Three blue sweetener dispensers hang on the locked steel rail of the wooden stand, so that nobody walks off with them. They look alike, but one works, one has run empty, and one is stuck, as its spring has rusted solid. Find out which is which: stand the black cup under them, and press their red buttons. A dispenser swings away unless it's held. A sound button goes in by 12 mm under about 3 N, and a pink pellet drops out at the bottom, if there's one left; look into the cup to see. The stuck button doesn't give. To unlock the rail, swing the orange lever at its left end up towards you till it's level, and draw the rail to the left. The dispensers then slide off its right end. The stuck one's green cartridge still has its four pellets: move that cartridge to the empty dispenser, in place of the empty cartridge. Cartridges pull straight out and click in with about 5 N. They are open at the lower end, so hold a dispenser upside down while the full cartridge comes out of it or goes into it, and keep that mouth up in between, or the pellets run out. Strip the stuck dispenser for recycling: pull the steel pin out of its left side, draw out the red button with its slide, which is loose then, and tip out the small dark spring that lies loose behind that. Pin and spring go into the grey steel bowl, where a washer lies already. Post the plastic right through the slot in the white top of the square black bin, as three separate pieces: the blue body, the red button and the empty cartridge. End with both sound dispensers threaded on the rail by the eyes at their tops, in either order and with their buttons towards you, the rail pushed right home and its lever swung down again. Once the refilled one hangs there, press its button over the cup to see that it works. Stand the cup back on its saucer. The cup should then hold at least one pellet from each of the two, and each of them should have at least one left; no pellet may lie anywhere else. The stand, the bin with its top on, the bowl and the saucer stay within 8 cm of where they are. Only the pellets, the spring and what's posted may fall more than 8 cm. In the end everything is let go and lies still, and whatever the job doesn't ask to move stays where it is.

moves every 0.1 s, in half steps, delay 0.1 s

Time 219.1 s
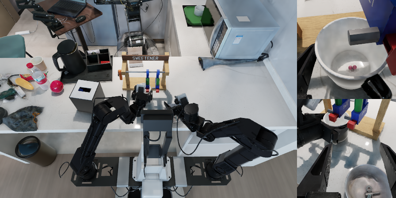C557 R525677364455528585588500547060 L492705400515530594599499484088

L501498504500500500460
L499498503500500500460
L499490503
L499484503502500499490
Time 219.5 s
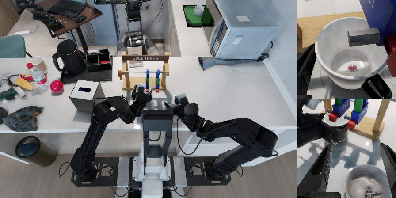C557 R525677364455528585588500547060 L492705400515530594599500484088

L501486502
L501488502
L503488501
L503488501
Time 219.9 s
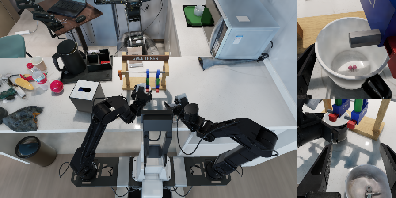C557 R525677364455528585588500547060 L492705400515531594599500484088

L503488501
L503488501
L503488501
L503488501
L501490502
L501490502
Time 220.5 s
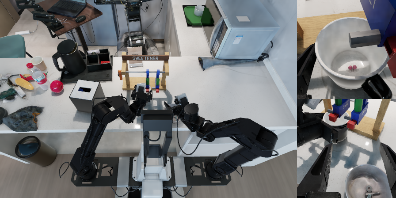C557 R525677364455528585588500547060 L492705400515531594599501484088

L501492502
L500494500
hold
hold
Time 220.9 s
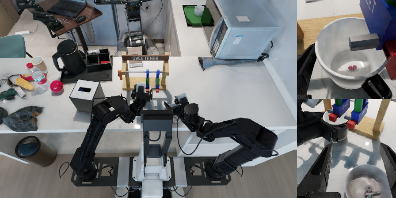C557 R525677364455528585588500547060 L492704401515530594599500484088

hold
hold
L498496475500498500490
L495492449499496498490
L476488441499490498490
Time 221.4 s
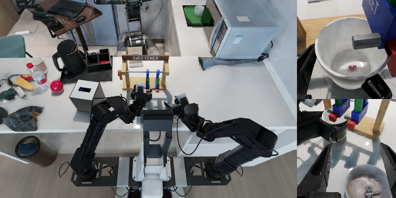C557 R525677364455528585588500547060 L491703399513529595599499487088

L455488448500484500490
L457490466501486502490
L454494469500484500490
L444494464500480500490
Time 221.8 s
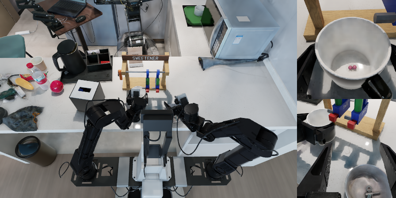C557 R525677364455528585588500547060 L483701390503529596600499497088

L436492460499478503490
L459494472498486501490
L461494471498486501490
L446496465499480503490
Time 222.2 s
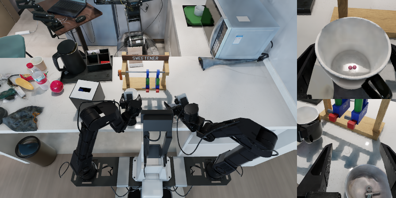C557 R525677364455528585588500547060 L473699385490529595599498511088

L434496459499478503490
L459498472499486503490
L458496476499486503490
L451496474498484501490
